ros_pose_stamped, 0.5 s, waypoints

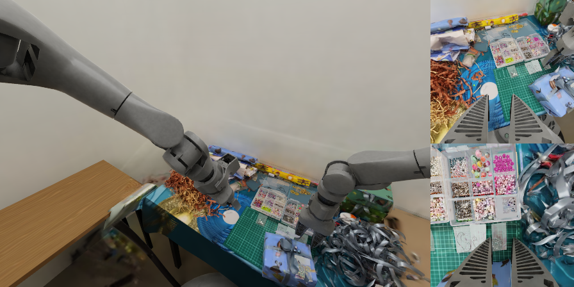R 268 -317 21, 4 1 -100, -57 -82 -3, 41. L 313 -36 175, 33 -37 -87, -74 -67 0, 45. Base. Camera -118 25 675, 86 0 -51, 0 -100 0
right_pose: {position: {x: 0.2675, y: -0.3165, z: 0.0209}, orientation: {x: -0.953, y: 0.301, z: -0.015, w: 0.010}}
right_gripper: {position: 0.0409}
left_pose: {position: {x: 0.3134, y: -0.0356, z: 0.1746}, orientation: {x: 0.883, y: -0.392, z: 0.235, w: 0.105}}
left_gripper: {position: 0.0452}
base: {forward: 0.0000, left: 0.0000, turn_left: 0.000}

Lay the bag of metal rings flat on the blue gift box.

right_pose: {position: {x: 0.2842, y: -0.3224, z: 0.0242}, orientation: {x: -0.952, y: 0.305, z: -0.015, w: 0.006}}
right_gripper: {position: 0.0356}
left_pose: {position: {x: 0.3132, y: -0.0354, z: 0.1744}, orientation: {x: 0.883, y: -0.392, z: 0.235, w: 0.104}}
left_gripper: {position: 0.0459}
base: {forward: -0.0002, left: 0.0000, turn_left: 0.000}
